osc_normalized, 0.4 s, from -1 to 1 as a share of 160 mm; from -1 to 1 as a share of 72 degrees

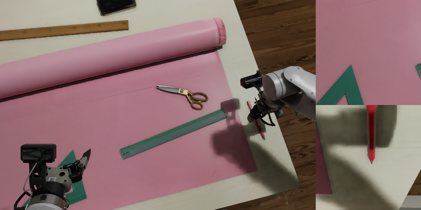R 422 -284 72, -14 0 -99, 2 -100 0, 91. L 456 343 327, 81 -21 -55, -27 -96 -3, 121. Camera 284 147 1100, 27 -9 -96, -30 -95 0

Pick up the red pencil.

[-0.204, -0.005, -0.184, 0.001, -0.004, 0.001, 0.60, 0.000, 0.000, 0.000, 0.000, 0.000, 0.000, -1.00]
